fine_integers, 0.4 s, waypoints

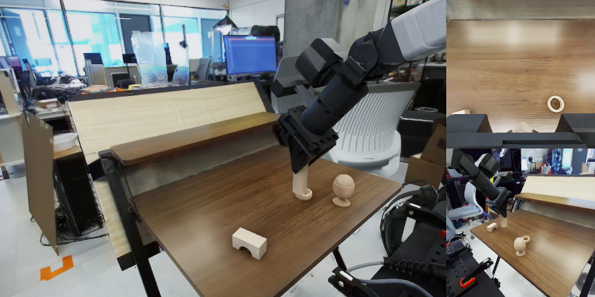R 520 18 135, 62 2 -79, 4 -100 1, 26. Camera 221 419 363, 77 -53 -36, -58 -82 -4
51952,1794,13480,-29633,-629,-10258,2584

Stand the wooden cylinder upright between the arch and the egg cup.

51733,3255,7029,-29376,-973,-10455,1502
